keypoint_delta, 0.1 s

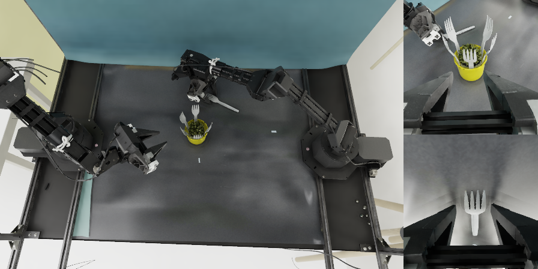R 36 937 530, 42 87 -25, 53 -1 85, 41. L -132 763 284, 73 40 56, 60 3 -80, 37. Camera 951, 0 93 36, 100 0 0

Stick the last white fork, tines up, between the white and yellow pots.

R503502502500498494505498501 L500500500502500497497500504
